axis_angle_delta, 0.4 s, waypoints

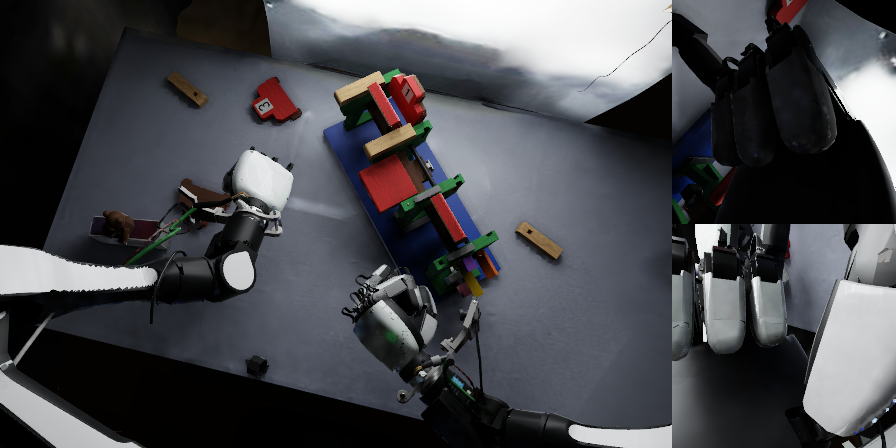R 313 -20 146, 48 12 -87, -21 -95 -25, 44, tips 43 108 72, 47 37 78, 26 78 11, 41 75 -2, 54 74 -18. L 397 250 68, -1 -18 -98, 100 -8 1, 23, tips 40 -96 75, 40 -46 77, 23 -72 15, 36 -75 1, 52 -72 -12. Camera 174 47 985, 24 6 -97, 25 -97 0

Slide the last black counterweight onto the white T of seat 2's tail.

right position: 0.0 0.0 0.0; rotation: -0.56 0.73 0.39 0.1; gripper: 5.0; index: 0.0 0.0 0.0; middle: 0.0 0.0 0.0
left position: 4.8 -1.6 -2.3; rotation: 0.00 1.00 -0.04 0.7; gripper: 3.0; thumb: 0.0 0.0 0.0; index: 0.0 0.0 0.0
